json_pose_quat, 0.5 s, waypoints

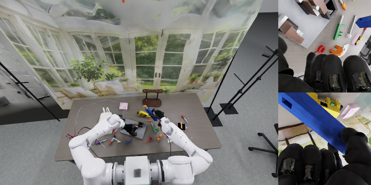R 531 -157 179, 28 81 -51, -95 32 -1, 21, tips -16 -134 205, -5 -157 197, -10 -118 108, 4 -116 106, 15 -113 97. L 393 39 117, 25 -8 -96, -36 -93 -1, 50, tips -30 128 201, -13 179 193, -8 128 111, 4 125 96, 20 119 86. Camera -103 -8 1268, 65 -3 -76, -5 -100 -1
{"right": {"position": [0.531, -0.157, 0.179], "rotation": [0.404, -0.507, 0.706, 0.285], "gripper": 0.021, "thumb": [-0.016, -0.134, 0.205], "index": [-0.005, -0.157, 0.197], "middle": [-0.010, -0.118, 0.108], "ring": [0.004, -0.116, 0.106], "little": [0.015, -0.113, 0.097]}, "left": {"position": [0.393, 0.039, 0.117], "rotation": [0.018, 0.974, -0.182, 0.131], "gripper": 0.050, "thumb": [-0.030, 0.128, 0.201], "index": [-0.013, 0.179, 0.193], "middle": [-0.008, 0.128, 0.111], "ring": [0.004, 0.125, 0.096], "little": [0.020, 0.119, 0.086]}}

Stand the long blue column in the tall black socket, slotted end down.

{"right": {"position": [0.495, -0.061, 0.198], "rotation": [0.569, -0.412, 0.591, 0.397], "gripper": 0.000, "little": [0.015, -0.113, 0.096]}, "left": {"gripper": 0.052, "thumb": [-0.029, 0.128, 0.201], "index": [-0.013, 0.178, 0.193]}}
